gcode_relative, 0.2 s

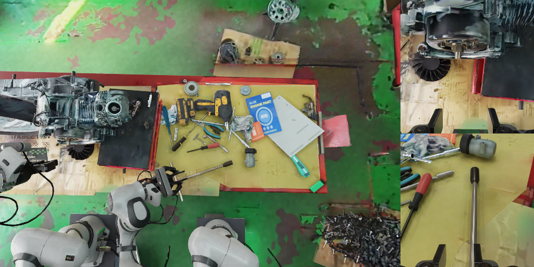R 267 -133 78, 32 -74 -59, -92 -38 -2, 31. L 290 315 393, 27 -15 -95, 6 -98 17, 48. Camera 238 -216 1332, 18 1 -98, 3 -100 0

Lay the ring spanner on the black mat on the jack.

T1 G91 G1 X17.8 Y1.5 Z21.4 A4.4 B3.4 C5.0 S31.5
T2 G91 G1 X0.0 Y0.0 Z0.0 A0.0 B0.0 C0.0 S47.3
